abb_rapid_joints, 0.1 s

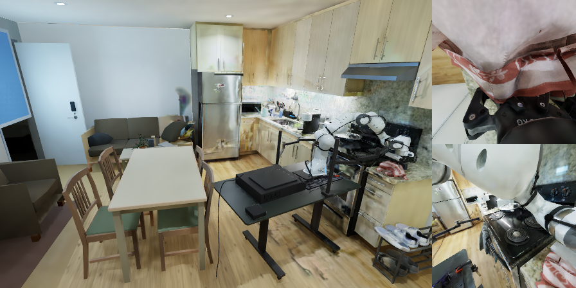R joints -26 40 -8 -95 4 138 -17, 578 -376 1, 1 -3 -100, 32 95 -2, 88. Camera -1745 -1291 899, 42 85 -32, 90 -44 0
MoveAbsJ [-26.2,40.5,-7.7,-95.3,4.3,137.6,-16.6], vmax, fine, tool0;
g_MoveTo 88.2;

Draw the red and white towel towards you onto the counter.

MoveAbsJ [-25.0,38.4,-9.0,-98.1,2.4,137.5,-15.9], vmax, fine, tool0;
